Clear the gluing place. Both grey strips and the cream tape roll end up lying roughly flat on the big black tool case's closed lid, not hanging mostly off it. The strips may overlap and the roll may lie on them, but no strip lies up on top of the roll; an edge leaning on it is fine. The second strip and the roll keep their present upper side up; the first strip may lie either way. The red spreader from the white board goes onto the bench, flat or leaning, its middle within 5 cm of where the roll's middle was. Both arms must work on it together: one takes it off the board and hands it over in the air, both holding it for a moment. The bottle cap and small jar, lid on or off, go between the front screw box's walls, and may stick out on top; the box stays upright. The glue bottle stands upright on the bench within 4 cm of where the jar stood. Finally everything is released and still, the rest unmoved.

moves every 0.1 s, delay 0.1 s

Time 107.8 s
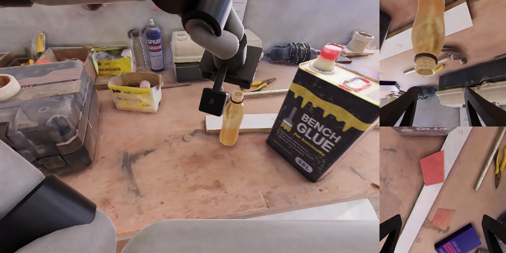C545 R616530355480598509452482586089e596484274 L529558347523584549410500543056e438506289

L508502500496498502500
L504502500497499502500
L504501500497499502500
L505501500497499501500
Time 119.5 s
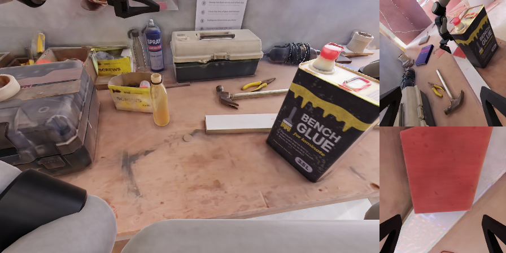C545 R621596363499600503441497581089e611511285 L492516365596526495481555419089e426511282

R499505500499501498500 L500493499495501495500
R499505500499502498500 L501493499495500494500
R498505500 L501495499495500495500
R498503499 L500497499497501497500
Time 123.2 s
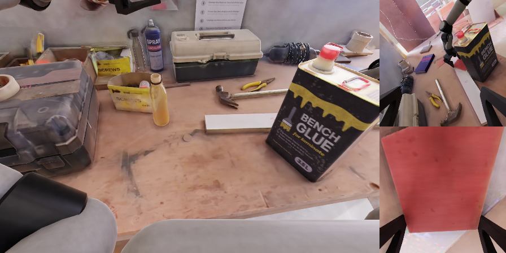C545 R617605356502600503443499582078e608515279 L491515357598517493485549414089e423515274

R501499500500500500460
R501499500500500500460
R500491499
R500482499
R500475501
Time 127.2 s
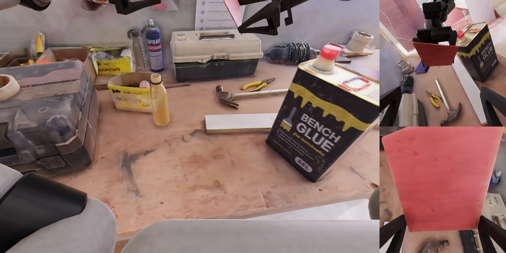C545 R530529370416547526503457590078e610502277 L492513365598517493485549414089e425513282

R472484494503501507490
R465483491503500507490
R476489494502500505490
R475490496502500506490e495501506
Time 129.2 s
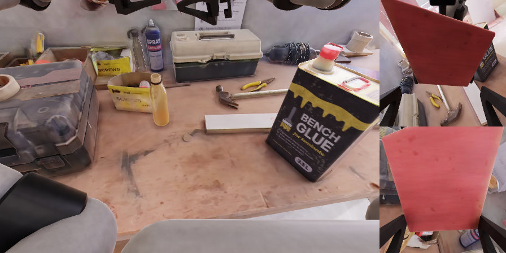C545 R498519357405518525514451586078e600503277 L491515357598517493485549414089e423515274

R499496501
R499496501
R500497501
R500498501
hold
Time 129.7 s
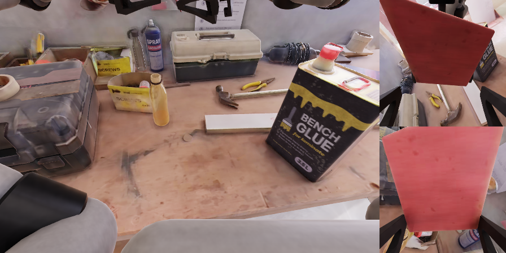C545 R498518357405518526514451586078e600503277 L491515357598517493485549414089e423515274

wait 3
L502498501502502498500
L504498502503504496500
L506499501502503496500
L508501499
L505498499
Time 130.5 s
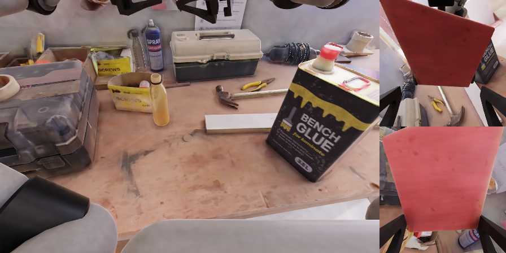C545 R499516366405518526514451586078e602501285 L493513366599514490484552416089e426514284

L507496498
L508496498e498505500
L506496498e498506500
L504499500
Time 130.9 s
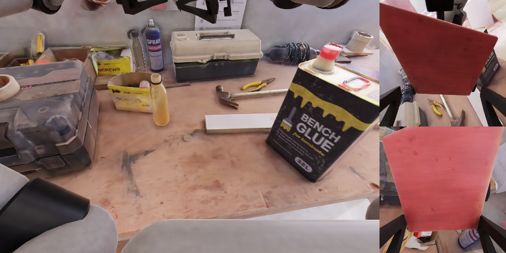C545 R499516366405518526514451586078e602501285 L497511364598513488483553417089e426515284

L502500502
L503500501
L504499500
L507498499
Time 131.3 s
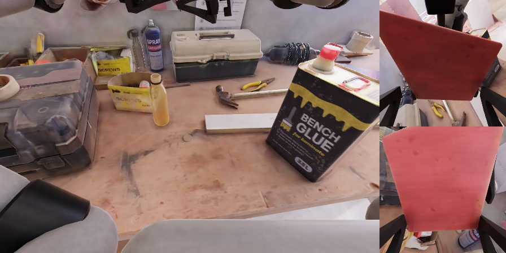C545 R498518357405518526514451586078e600503277 L496513356599513489484553417089e424517276

L506499499
L505499499
L507497499
L506497498e499503500
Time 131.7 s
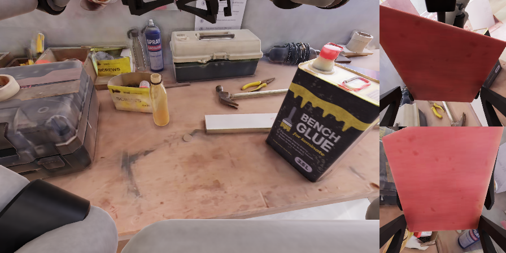C545 R498518357405518526514451586078e600503277 L497514356599512490485552416089e424517276

L504496499e499503500
L501498500
L497501504
L498501503
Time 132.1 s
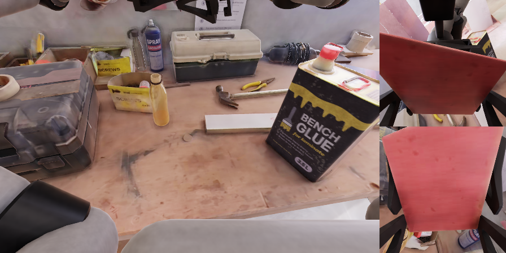C545 R498518357405518526514451586078e600503277 L500512354598513488483553417089e424518276

L498500502
L499500502
hold
hold
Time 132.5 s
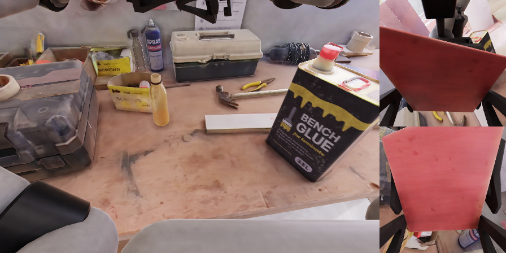C545 R498518357405518526514451586078e600503277 L499513355599513489484553417089e424518276

hold
L500499500500500500460
L500499500500500501460
R499501498 L500499500500500500460
R499501498 L500499500500500500460
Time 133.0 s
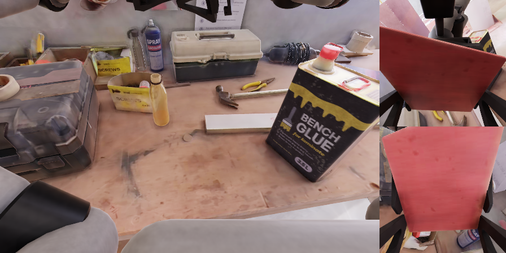C545 R498518358405517527516451586078e600503277 L499513355599513489484553417082e424518276

L500499500500500500460
hold
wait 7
R500499500500500500514
R500499500500500500513
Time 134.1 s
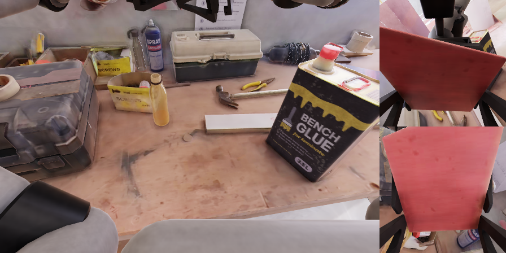C545 R498518358405517527515451586078e600503277 L499513355599513489484553417082e424518276

R500499500500500500512
R500498502
R501498502
R500498501
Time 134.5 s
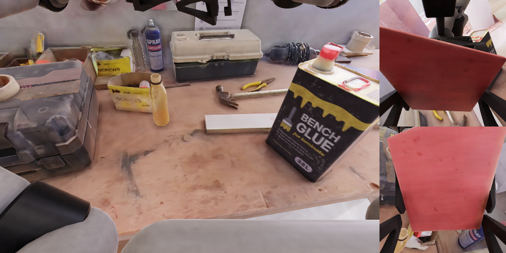C545 R498518358405518526514451586089e600503277 L499513355599513489484553417082e424518276

R500498501
R508498499 L493501501498497508490
R515497497 L486503504495494515490
R518497496 L479498504496492517490
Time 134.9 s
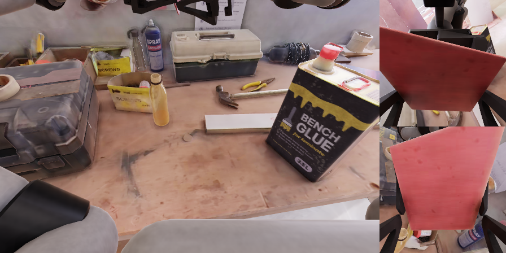C545 R499518357405517526515451586089e601503276 L497516356598520492483548414082e424517275

R518497497 L479497502497493518490
R517500497 L477499503496494518490
R518499497 L477501504496494518490
R512499499 L475502503496493518490
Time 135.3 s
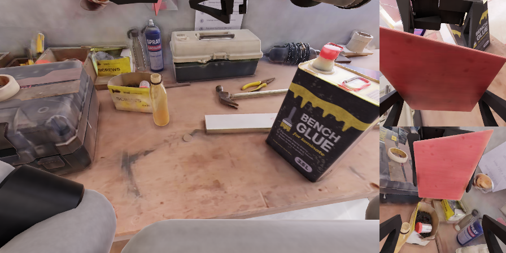C545 R505516355405516526515450586089e605505273 L488517358590544500481538409082e424510271

R505500500 L475503501496494519490
R502502501 L473503501497494519490
R501503501 L472504500497494519490
R502503501 L471506497496495519490
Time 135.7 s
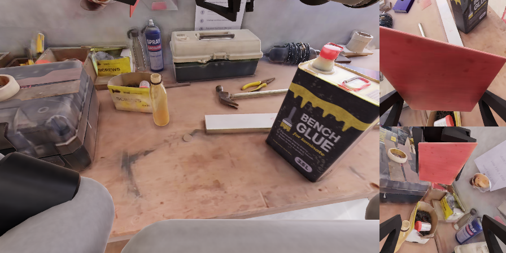C545 R507515355405516526515450585089e607506272 L477520359575566505482527405082e425504268

R501502501 L470506496496495519490
L469507494497495519490
L468508491497495519490
L469508486497496518490
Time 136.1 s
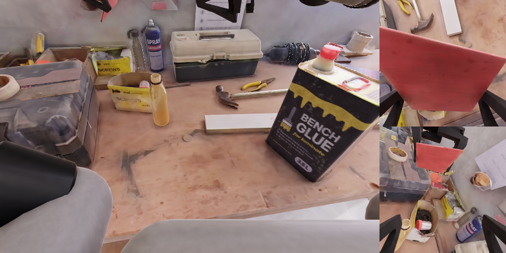C545 R507516355405516526515451586089e607506272 L463524358554584507484518403082e427499266

L469509484497496518490
L480504489499497511490e503485487
L482504487499498510490e504484484
L477505483500497513490
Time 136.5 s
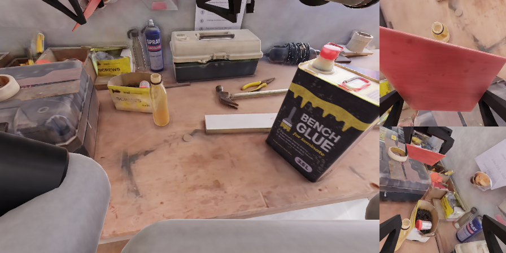C545 R507516355405516526515451586089e607506272 L451529353534594505488510401082e426496260

L480503484500498513490
L480502483501498511490
L477507479500498512490e503485476
L477508477500498512490e508480473
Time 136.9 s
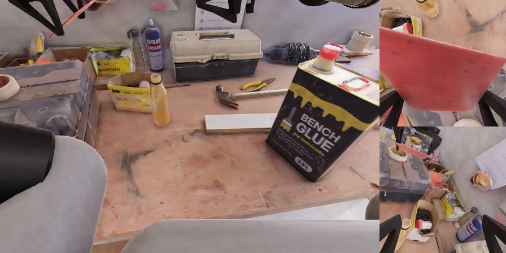C545 R507516355405517526515451586089e607506272 L442534346516599504491506401082e426492253

L487499487502499508490
L489497486503500507490
L481504479502499509490
L478509474500499511490e518479475
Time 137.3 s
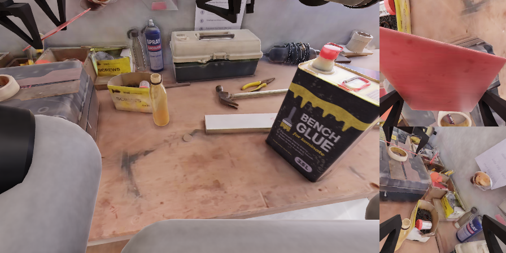C545 R507516355405517526515451586089e607506272 L433537339504600505493505400082e429487245

L488501484501500508490e519481483
L485499483502499508490
L481505478502499508490
L479510472500499509490
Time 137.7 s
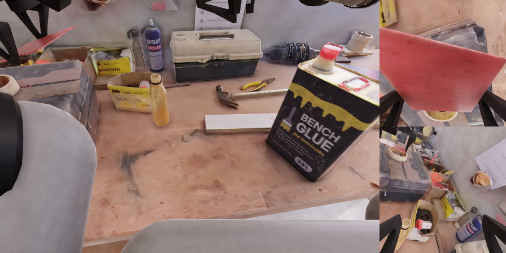C545 R507516355405517526515451586089e607506272 L426540330492600505495505400082e434481237

L487503482501500507490
L486501482502500506490
L482506477502499507490
L479509472501498507490
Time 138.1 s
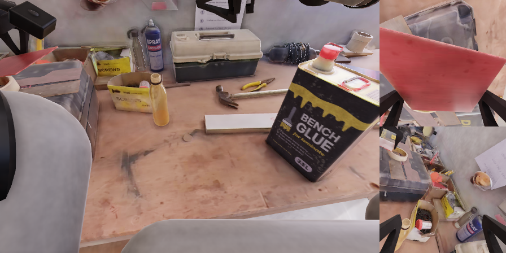C545 R507516355405517526515451586089e607506272 L418544321483598505496505400082e439478230

L487503482501500505490
L486503482501500505490
L483507477501500506490
L479510472501499506490
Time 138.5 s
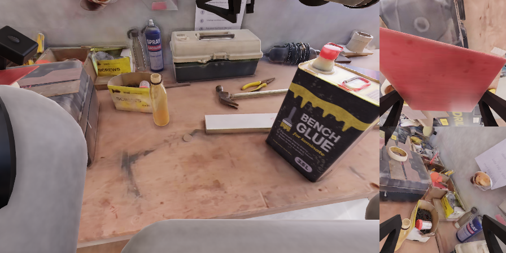C545 R507516355405517526515451586089e607506272 L411548312475597506497505400082e444476225

L486504482501500504490
L486505482501499504490
L482508478502499505490
L479511473501499505490e503504483
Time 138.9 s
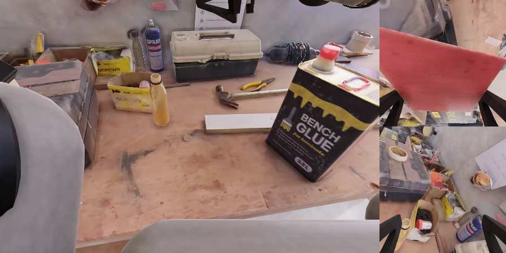C545 R507516355405517526515451586089e607506272 L403552303468595506499506400082e449474221

L486505483501500503490e496506484
L487505486502500502490
L482509482501500504490
L478513476501499504490
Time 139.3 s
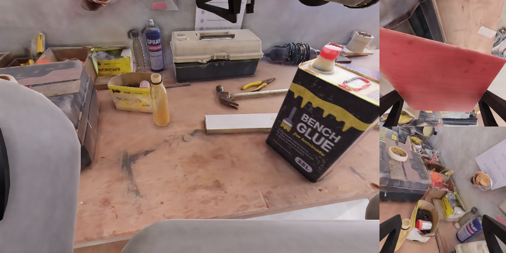C545 R509514364405517526515451586089e608504280 L397554303463593506500507400082e451474224

L484506484e497506488
L484508483500500502490e493508488
L480509484501500502490
L476513480502499502490
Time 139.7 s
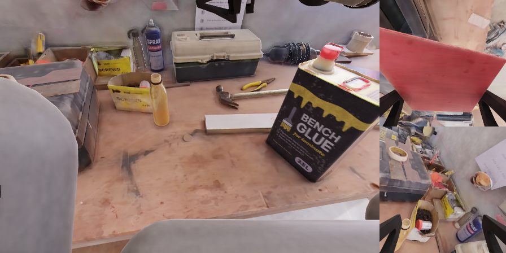C545 R509514364405517526515451586089e608504280 L389558294459591506501507400082e451475221

L483509486
L484512486500500501490e493505497
L478514484500500502490e490507498
L475517482
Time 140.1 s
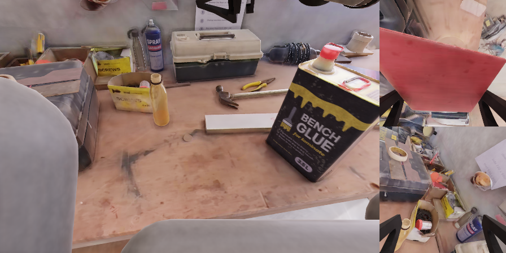C545 R509514364405517526515451586089e608504280 L380563287456589506502507400082e450477221

L483509491501500501490
L483512490
L479518489500499500490
L473522484
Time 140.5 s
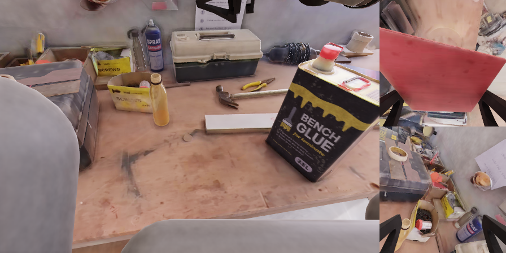C545 R509514364405517526515451586089e608504280 L372568282454588507503509400082e446479222

L483515490
L483517492
L479521493499499499490
L475526489498498498490
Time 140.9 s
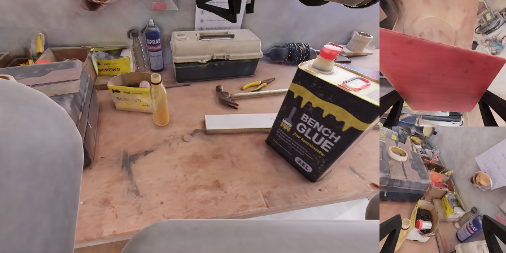C545 R509514364405517526515451586089e608504280 L362574277453588506505509400082e441481226

L485519494
L485521495499500497490
L482526497499500497490
L478532494498498496490
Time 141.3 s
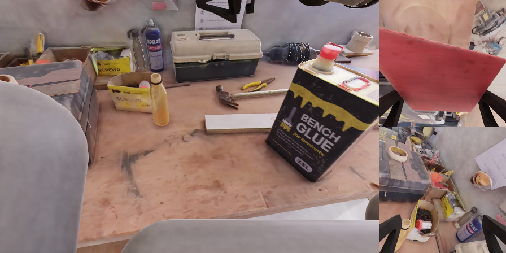C545 R509514364405517526515451586089e608504280 L353582274455589504507507400082e434486232

L489526498499499496490
L492525500499499496490
L494526501499499495490
L492525499498498495490
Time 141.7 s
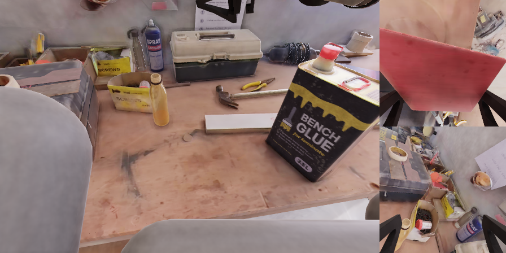C545 R507516355405517526515451586089e607506272 L345593264458591500509504400082e426494230

L497523502499499495490
L497516502499499497490
L499512503
L501511503500499498490
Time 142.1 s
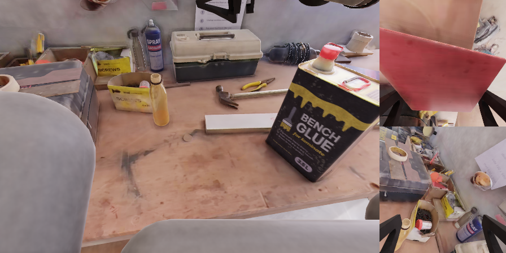C545 R507516355405517526515451586089e607506272 L343601263462592497511501401082e421500234

L501510502
L501509502500499498490
L501508502
L501508502
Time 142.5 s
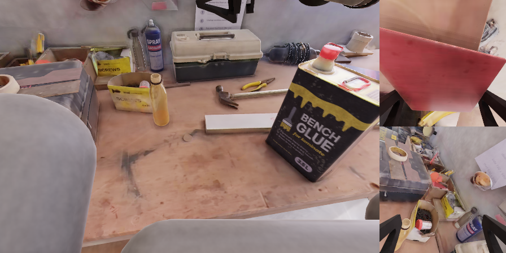C545 R507516355405517526515451586089e607506272 L343605263463593496511500401082e420502236

L501508502500500498490
L501506502e498503508
L501503502501499499514
L502502500501499499509
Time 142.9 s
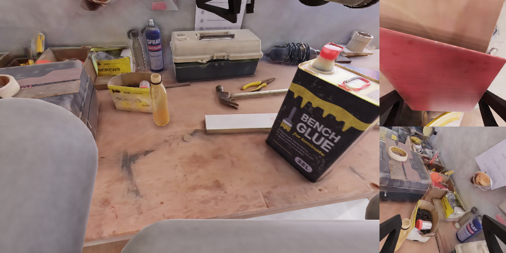C545 R509514364405517526515451586089e608504280 L344606273465593496511500401082e420502246

L501499500501500500509
hold
hold
hold
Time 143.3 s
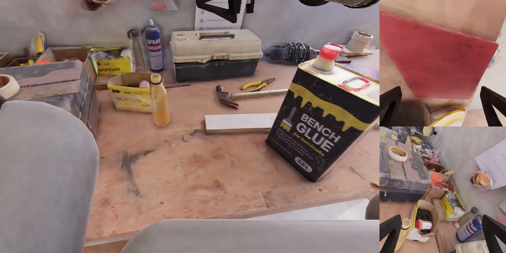C545 R507516355405517526515451586089e607506272 L343608265465594496511500401089e419504238

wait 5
L500489500
L500479500
L499465500
L498457501
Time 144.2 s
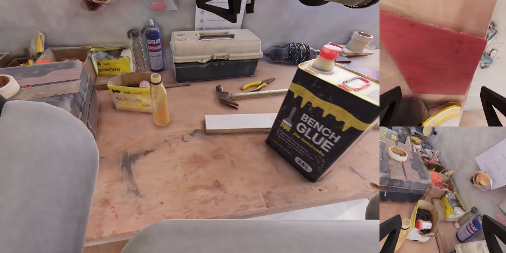C545 R507516355405517526515451586089e607506272 L344604263466594496511500401089e420501237

L497452504
L498453503
L499455501
L499455502e513483497
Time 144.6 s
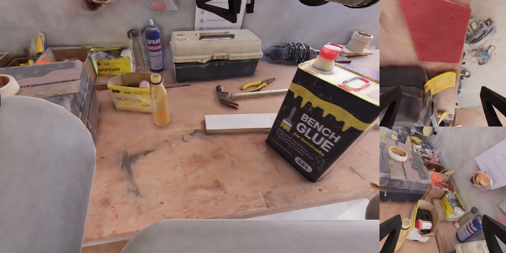C545 R507516355405517526515451586089e607506272 L343588263465594496512500401089e425494234

L499470502e508489501
L498488498
L502502496
L503504499
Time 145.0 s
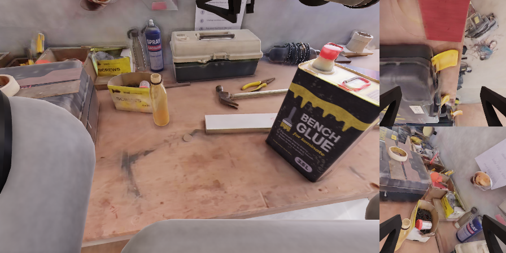C545 R507516355405517526515451586089e607506272 L342576265463593498512502401089e428490233

L502501500
hold
hold
hold
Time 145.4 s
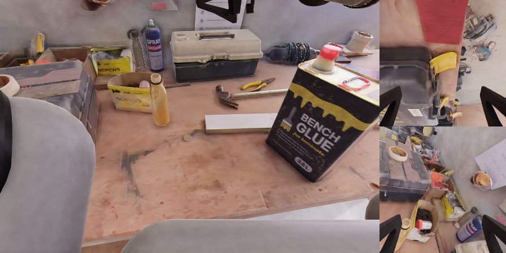C545 R507516355405517526515451586089e607506272 L342577264464593497512501401089e428490233

hold
hold
hold
hold
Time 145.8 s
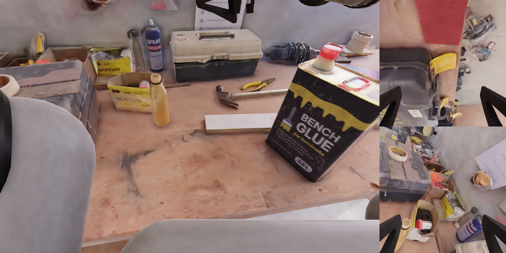C545 R507516355405517526515451586089e607506272 L342577264464593497512501401089e428490233

hold
hold
hold
hold
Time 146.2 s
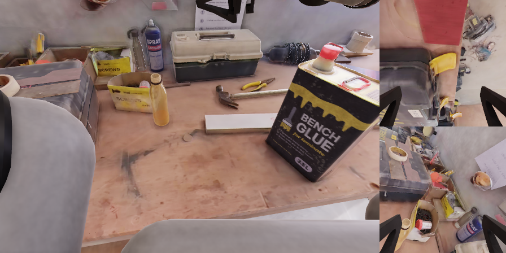C545 R507516355405517526515451586089e607506272 L342577264464593497512501401089e428490233

hold
hold
hold
hold
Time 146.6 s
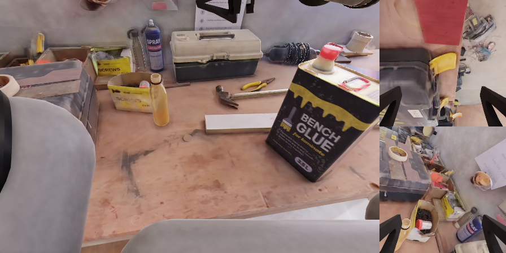C545 R507516355405517526515451586089e607506272 L342577264464593496512501401089e428490233

done
